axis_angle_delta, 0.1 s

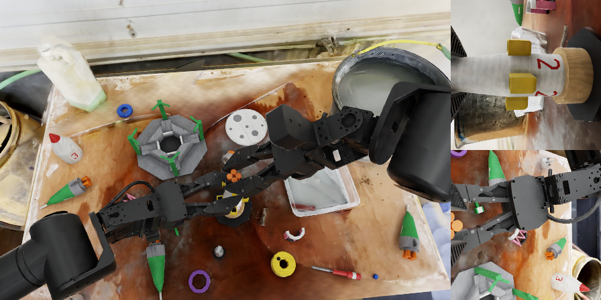R 356 -32 219, 0 71 -70, 100 0 0, 32. L 357 -40 147, 26 -93 -25, 96 27 0, 34. Camera 155 -5 761, 44 -3 -90, -7 -100 0

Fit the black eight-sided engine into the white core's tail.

right position: 0.0 -0.1 -0.7; rotation: -0.16 -0.09 -0.98 0.2; gripper: 0.0
left rotation: -0.66 0.60 -0.45 0.1; gripper: 0.0
